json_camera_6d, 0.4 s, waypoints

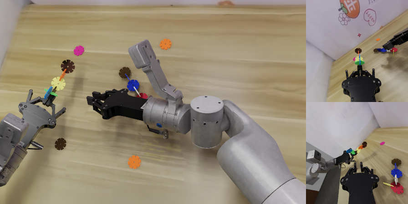R -127 -7 673, -88 -18 43, 46 -49 74, 14. L -242 -12 720, 39 -79 48, 87 49 9, 1. Camera 713, -23 -33 -92
{"right": {"position": [-0.127, -0.007, 0.673], "rotation": [-0.076, -0.854, -0.515, 0.462, -0.488, 0.740], "gripper": 0.014}, "left": {"position": [-0.242, -0.012, 0.720], "rotation": [0.309, -0.381, -0.871, 0.868, 0.488, 0.095], "gripper": 0.001}}

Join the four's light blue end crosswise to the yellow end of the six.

{"right": {"position": [-0.101, -0.014, 0.679], "rotation": [-0.354, -0.733, -0.580, 0.329, -0.679, 0.657], "gripper": 0.015}, "left": {"position": [-0.253, -0.014, 0.723], "rotation": [0.512, -0.358, -0.781, 0.813, 0.495, 0.306], "gripper": 0.000}}
